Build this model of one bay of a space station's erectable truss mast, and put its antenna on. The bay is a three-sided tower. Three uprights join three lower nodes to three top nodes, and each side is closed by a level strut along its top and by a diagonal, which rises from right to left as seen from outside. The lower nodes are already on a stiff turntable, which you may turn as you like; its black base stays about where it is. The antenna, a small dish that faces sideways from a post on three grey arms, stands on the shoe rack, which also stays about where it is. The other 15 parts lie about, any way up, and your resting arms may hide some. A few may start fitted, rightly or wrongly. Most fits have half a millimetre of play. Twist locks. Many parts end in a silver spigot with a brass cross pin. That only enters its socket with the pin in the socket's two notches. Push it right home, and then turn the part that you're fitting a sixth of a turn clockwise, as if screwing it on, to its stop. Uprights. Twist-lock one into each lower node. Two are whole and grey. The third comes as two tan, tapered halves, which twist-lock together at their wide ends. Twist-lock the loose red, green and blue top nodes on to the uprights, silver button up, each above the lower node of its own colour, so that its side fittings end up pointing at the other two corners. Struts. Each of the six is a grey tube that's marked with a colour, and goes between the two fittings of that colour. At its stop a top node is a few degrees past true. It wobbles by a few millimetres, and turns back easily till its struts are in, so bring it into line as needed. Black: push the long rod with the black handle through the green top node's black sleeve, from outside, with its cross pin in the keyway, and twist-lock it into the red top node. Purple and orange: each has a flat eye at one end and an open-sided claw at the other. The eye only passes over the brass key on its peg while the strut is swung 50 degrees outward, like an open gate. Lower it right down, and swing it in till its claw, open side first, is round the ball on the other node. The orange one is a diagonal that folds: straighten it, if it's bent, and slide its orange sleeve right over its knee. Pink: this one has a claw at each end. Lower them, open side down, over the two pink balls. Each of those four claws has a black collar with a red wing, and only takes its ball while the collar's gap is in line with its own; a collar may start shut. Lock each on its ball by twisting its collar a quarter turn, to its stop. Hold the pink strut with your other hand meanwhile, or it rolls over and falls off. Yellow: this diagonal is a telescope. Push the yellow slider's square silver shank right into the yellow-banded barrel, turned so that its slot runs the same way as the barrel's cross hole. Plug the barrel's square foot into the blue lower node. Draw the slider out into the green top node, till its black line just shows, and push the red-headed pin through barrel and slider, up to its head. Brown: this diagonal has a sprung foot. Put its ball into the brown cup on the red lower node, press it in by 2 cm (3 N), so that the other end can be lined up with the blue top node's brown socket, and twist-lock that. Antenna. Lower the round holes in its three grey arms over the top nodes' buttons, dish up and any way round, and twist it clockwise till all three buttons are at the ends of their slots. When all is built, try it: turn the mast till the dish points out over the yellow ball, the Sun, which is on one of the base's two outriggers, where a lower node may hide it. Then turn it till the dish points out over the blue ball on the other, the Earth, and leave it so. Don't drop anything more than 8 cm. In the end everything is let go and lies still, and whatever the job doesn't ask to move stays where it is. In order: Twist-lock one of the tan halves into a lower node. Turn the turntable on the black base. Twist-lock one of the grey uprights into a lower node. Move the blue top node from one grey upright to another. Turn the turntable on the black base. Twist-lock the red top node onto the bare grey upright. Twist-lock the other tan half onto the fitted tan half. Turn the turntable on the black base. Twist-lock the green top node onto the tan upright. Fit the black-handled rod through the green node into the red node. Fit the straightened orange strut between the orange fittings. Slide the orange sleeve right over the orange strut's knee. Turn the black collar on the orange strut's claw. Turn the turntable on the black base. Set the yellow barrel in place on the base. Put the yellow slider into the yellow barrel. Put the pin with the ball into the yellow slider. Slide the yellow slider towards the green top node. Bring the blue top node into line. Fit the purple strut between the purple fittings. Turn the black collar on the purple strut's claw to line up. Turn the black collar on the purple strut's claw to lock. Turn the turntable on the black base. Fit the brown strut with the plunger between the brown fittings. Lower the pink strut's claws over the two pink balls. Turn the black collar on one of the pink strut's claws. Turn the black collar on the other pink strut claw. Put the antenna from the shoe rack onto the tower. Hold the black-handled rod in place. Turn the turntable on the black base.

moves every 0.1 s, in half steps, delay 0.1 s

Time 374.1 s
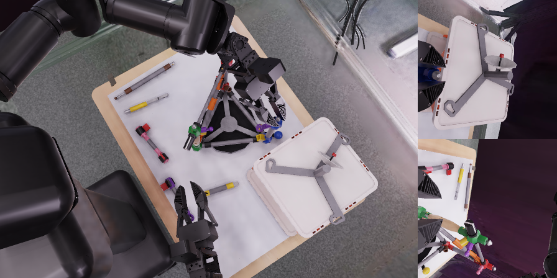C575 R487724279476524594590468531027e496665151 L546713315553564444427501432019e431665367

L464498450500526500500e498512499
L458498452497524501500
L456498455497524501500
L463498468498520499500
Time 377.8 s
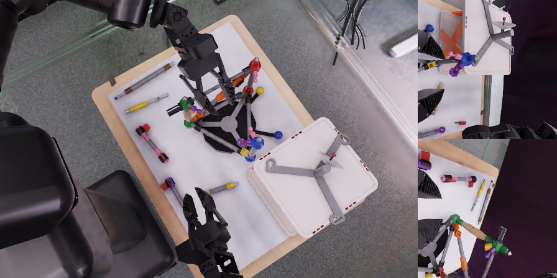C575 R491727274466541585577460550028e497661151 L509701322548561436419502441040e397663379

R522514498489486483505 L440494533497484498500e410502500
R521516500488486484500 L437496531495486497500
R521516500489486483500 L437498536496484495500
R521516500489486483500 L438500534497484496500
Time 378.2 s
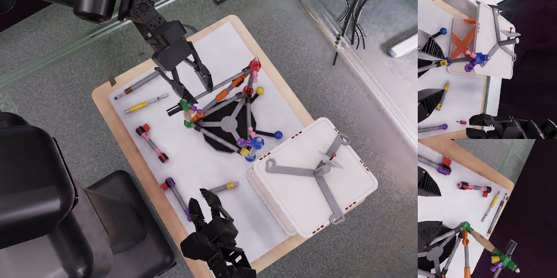C575 R495731273463553576566457562033e498663153 L497699329556557441426502432040e379661379

R519516504488484484500 L439502532497486498500
R520518504488484484500 L438502534497484498500
R520518504489486483500 L438506534497484498500
R519520506489486483506 L436510533497484498500
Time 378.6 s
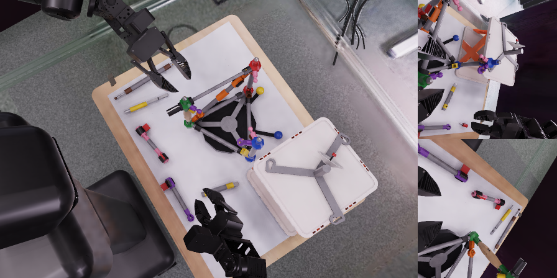C575 R497735273461563567552456573033e501666156 L484699336564555446435503424040e360655375

R517520510488486484506 L437514536497484498500
R518520508488486484505 L438514534497484498500
R517520510488486484500 L438518534497484498500
R519522511488486484500 L436520533495484497500
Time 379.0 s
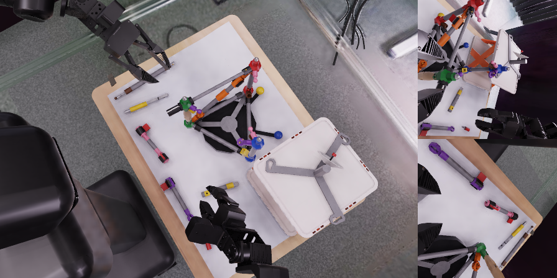C575 R500740274462574556539458582038e504670161 L472700343571552453443503418040e345646367

R516520511491486483500 L438520534495484497500
R516522509490486485500 L438522534497484498500e464454457
R513526510488486484500 L438524534497482498500e471456458
R515524511488486484500 L438528534496482500500
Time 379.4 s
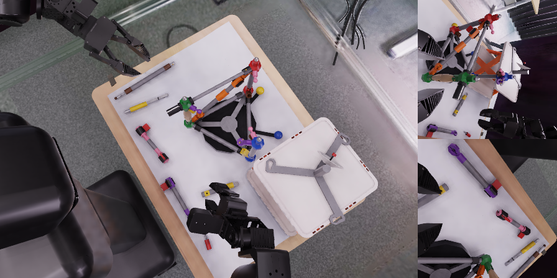C575 R503745276465582546525461589039e508673167 L459703350578548460453503412040e336638357

R513524510487486486506 L439528535496484500500
R513524510488484484506 L440530538497484498500
R512524511488484484500 L440530538497484498500
R514528512485482482500e510528544 L462520522496488500500
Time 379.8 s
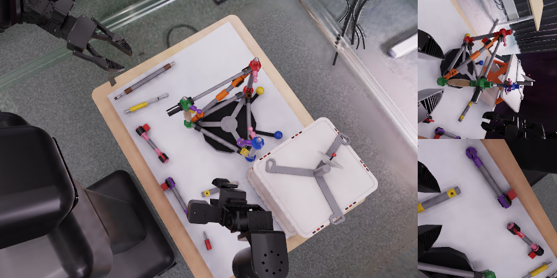C575 R506750278471589534510467594043e511677174 L448708357583546467462501407040e331633351

R516532513482480479500e510530551 L486510508
R516532516485478478500
R516530513484478480500
R510520508489488487500
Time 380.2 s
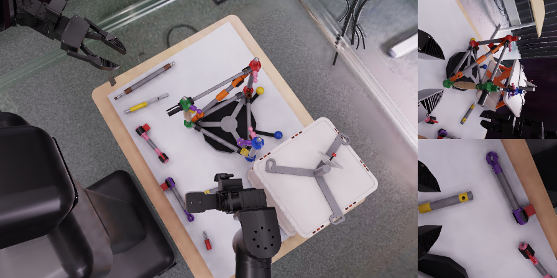C575 R509757280481596519491479597044e513682184 L444710358584545469466500406040e330633349

R508514507491488488500
R512518502487486486500
R508516507489488487500
R508512502493492492500
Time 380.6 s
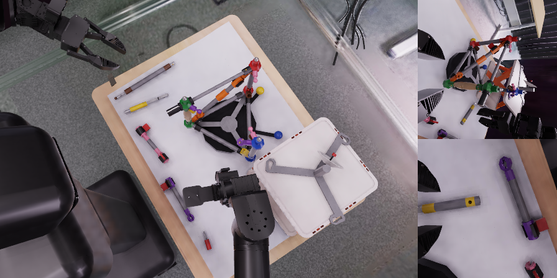C575 R511760281489599510480488597044e515684191 L444710359584545470466500406040e330633349

R506510501495492493500
R509510500494492490500
R506510501491490491500
R508510502491490491500
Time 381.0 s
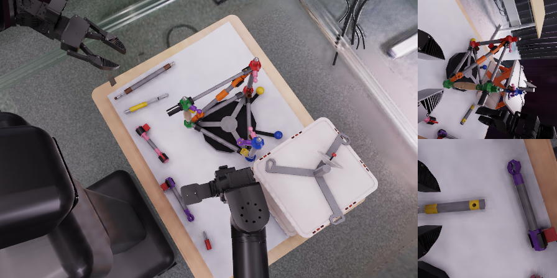C575 R512762282495600505474494596044e515684195 L444710359584545470466500406040e330633349

R508510502491492491500
R504506500496496495500
hold
hold
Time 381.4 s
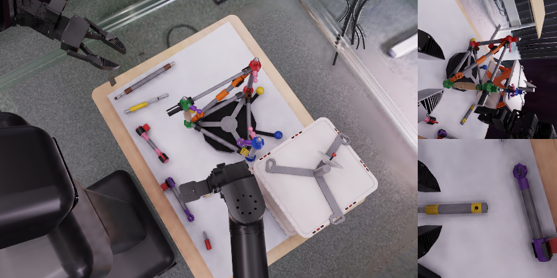C575 R513764282499600501469499595044e516685199 L444710359584545470466500406040e330633349

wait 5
R500524500498498499500
R501546503
R497550501498498499500
R496544500
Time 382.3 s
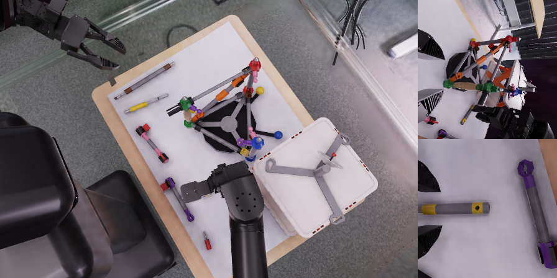C575 R514769282501600501469500595044e515686200 L444710359584545470466500406040e330633349

R496536500
R497532498
R498518499500500500460
R496506500500500500460
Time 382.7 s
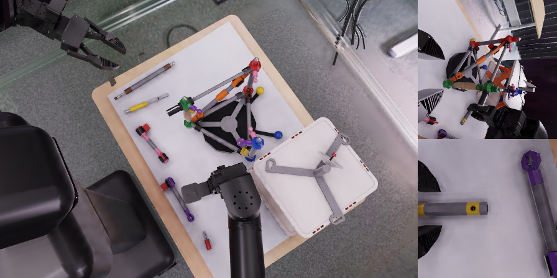C575 R514776282501600500468500595039e514688201 L444710359584545470466500406040e330633349

R497502501500500500465
R497502496499500502484
R497502496499500502483
R499502497498500499483
R498482499
R498460499
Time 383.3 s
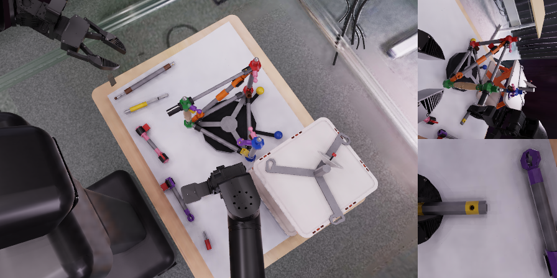C575 R513776282501600500468500595017e514688201 L444710359584545470466500406040e330633349

R498446503
R502442508
R501464507
R501484507
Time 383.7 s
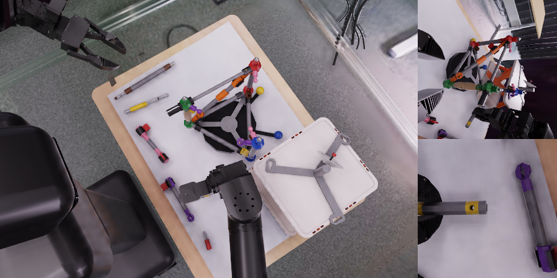C575 R513767282501600499468501595017e515686200 L444710359584545470466500406040e330633349

R501494503
R501496503
R501496503
R501496503
R501496503
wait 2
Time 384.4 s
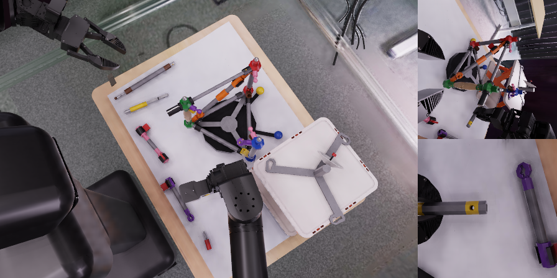C575 R513766282501600500468501595017e516685199 L444710359584545470466500406040e330633349

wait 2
R492472514509500505490 L499516497501494507500
R487446527517500507490 L498534495499488513500
R489434535522500505490 L498538487497486517500
R492456523514500503490 L499524490499490511500
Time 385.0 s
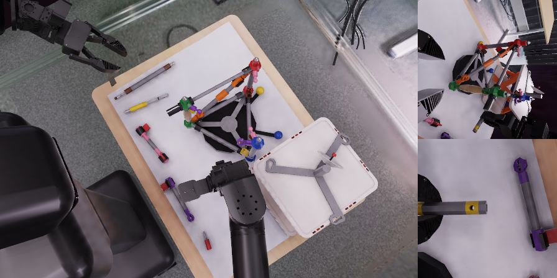C575 R511759286498600507468492595017e516684198 L444715359583550475472497404040e330632349

R490456522514500503490 L499524490499490511500
R486444529519500506490 L498534492498486515500
R488434534521500507490 L499538486499486518500
R492456523513500505490 L501524487499492511500
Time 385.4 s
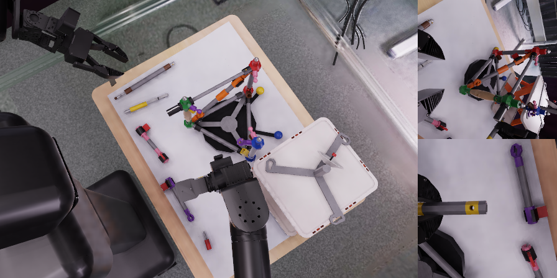C575 R509748291494598519469480593017e517681195 L443722358579559483483494402040e331631350

R492456523514500503490 L501522487499494511500
R487444527519500506490 L499534493501488514500
R486434533521500507490 L501536487500486516500
R492458523514500503490e496504495 L500524488499492511500
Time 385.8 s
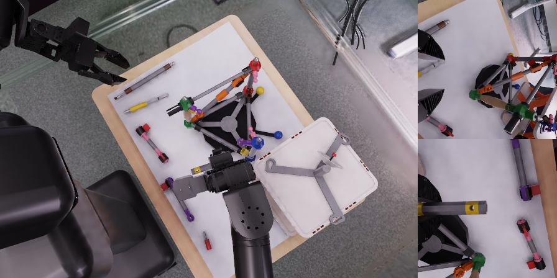C575 R506738296490595531470468590017e517679193 L443728356574566490492493401040e333632352

R492456523514500503490e496506495 L500522488499492511500
R485446526517500507490 L500532491498488515500
R485434535521500507490 L502536485498488515500
R492458523514500503490 L501522489500492509500
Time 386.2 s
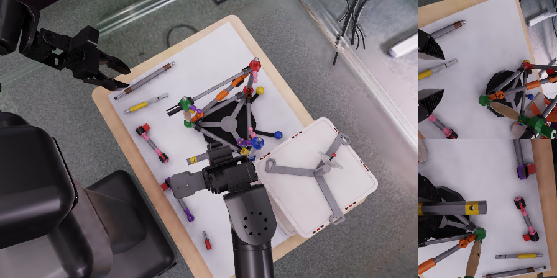C575 R504727302486590541471456585017e517679192 L443735355568573495502492400040e335634356

R498482508506500501490 L498534487498488515500
L498552487498480524500
L501558478497478526500
L502558480498478524500
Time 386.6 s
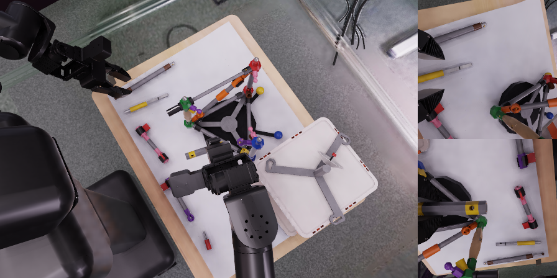C575 R504723304485588545472452583017e517679191 L442744353557582503517492402040e340641362

L499556486498480524500
L500546488498484520500
L502536492498488515500
L500520496500494509500
